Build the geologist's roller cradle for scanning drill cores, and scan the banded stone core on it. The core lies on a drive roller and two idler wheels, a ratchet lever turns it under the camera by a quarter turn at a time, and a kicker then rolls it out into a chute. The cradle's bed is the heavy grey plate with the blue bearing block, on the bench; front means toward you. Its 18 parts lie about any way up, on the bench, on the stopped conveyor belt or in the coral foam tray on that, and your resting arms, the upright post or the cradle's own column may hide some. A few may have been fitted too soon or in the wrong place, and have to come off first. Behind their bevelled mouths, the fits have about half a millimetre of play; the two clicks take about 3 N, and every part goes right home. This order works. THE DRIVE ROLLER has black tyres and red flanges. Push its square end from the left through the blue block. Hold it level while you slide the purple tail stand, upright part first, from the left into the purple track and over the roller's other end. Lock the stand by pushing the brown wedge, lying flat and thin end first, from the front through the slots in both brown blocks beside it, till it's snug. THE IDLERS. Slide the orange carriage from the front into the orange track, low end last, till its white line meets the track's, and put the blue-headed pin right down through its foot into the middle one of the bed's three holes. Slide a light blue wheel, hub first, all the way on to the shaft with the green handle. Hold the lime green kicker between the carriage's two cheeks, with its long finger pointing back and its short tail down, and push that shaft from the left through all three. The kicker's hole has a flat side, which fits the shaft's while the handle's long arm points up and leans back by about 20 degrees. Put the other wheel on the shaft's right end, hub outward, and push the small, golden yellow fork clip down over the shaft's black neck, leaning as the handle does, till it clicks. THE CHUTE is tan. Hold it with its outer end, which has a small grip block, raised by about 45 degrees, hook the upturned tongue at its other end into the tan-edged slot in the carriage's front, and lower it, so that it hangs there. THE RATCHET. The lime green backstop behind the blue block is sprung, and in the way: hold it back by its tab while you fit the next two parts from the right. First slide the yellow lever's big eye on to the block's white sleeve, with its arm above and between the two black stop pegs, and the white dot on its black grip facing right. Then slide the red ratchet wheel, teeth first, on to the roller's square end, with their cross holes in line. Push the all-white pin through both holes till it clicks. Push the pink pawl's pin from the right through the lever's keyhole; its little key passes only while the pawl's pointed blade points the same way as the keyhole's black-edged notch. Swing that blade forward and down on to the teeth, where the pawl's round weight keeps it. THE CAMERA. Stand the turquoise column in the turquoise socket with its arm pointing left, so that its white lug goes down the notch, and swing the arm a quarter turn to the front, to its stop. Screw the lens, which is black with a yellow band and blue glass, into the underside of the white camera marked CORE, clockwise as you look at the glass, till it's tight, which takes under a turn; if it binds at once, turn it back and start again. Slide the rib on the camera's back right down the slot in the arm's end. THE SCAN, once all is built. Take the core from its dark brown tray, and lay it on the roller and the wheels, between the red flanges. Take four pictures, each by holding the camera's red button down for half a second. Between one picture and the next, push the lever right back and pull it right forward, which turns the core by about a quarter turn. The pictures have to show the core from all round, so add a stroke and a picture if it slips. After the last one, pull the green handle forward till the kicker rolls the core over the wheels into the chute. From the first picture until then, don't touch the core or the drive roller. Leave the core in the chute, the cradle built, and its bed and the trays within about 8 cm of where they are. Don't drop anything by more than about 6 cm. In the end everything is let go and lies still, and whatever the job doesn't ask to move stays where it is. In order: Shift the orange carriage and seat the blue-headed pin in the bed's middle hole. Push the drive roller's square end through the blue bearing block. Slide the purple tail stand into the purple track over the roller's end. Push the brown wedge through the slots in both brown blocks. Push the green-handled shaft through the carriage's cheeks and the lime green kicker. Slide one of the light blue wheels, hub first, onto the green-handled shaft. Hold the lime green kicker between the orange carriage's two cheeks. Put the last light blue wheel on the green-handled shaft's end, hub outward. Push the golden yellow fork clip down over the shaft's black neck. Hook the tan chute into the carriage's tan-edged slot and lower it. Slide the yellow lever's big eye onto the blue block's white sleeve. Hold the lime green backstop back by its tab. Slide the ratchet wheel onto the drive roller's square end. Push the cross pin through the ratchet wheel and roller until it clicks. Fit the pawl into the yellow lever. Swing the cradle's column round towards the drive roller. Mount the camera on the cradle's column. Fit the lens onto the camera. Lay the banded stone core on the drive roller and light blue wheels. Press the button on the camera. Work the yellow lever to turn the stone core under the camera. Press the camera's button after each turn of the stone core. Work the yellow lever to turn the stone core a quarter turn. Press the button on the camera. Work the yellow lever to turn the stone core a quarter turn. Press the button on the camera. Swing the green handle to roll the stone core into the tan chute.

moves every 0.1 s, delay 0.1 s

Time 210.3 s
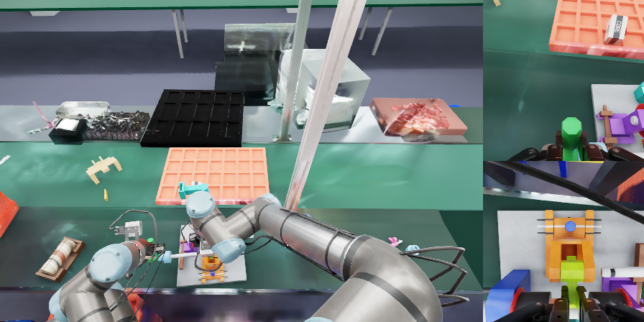C547 R473722355499600510401500490012 L424710348496586550599498511020

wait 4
L501501500
L502500500500501500490
L503500500
L503500500501502500490
L504500500
L503500500
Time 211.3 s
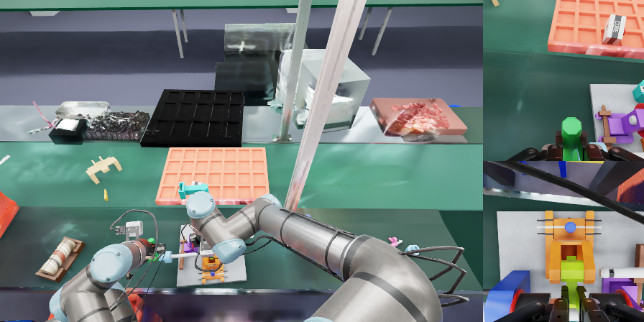C547 R473722355499600510401500490012 L425710348496586551599498510020

L504500500
L503500500
L502500500
hold
hold
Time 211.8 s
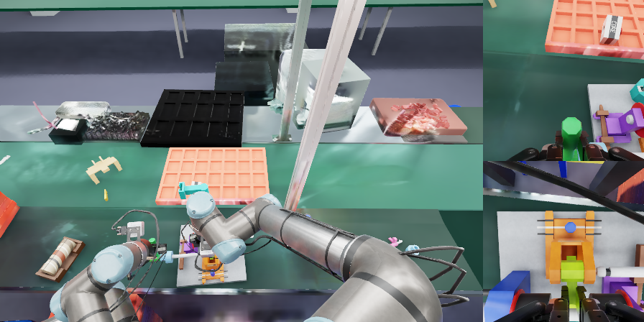C547 R473722355499600510401500490012 L426710348497586551600498509020

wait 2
L501500500
L502500500501501500490
L502501500
L503501500
L503501500
L502501500
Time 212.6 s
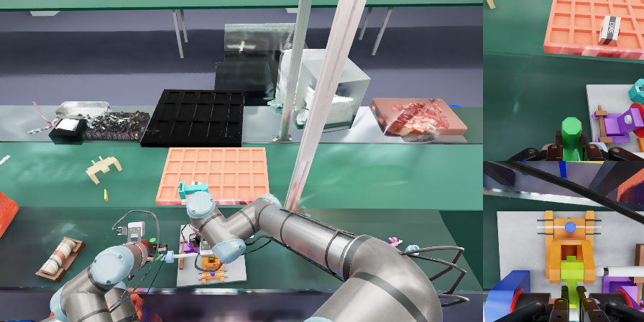C547 R473722355499600510401500490012 L427710348497585552600498509020

L503501500
L503501500
L502501500
L503500500
L503500500
